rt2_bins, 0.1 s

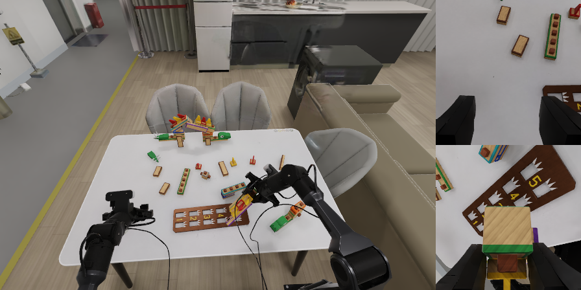R 306 -120 226, 17 49 -86, -55 -67 -49, 31. L 270 302 234, 68 3 -73, 3 -100 -1, 52. Camera -68 23 907, 69 -3 -72, -5 -100 0

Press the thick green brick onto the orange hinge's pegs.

0 127 124 131 121 120 137 255 128 128 128 128 128 128 90
